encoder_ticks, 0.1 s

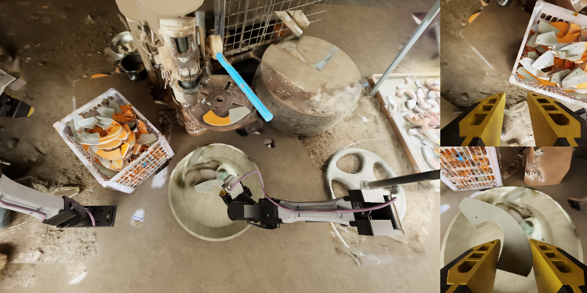R joints 89 111 60 -4 33 38, 101 -62 186, 56 47 -68, 64 -77 0, 44. L joints 30 107 113 -85 17 54, 354 647 374, 32 -17 -93, -44 -90 1, 33. Camera 8 13 927, 35 -6 -93, -2 -100 6
3056,3312,2735,2006,2428,2478,44,2390,3266,3334,1086,2247,2661,33

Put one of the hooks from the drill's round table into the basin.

3067,3384,2718,2100,2427,2463,0,2390,3266,3334,1086,2247,2661,34
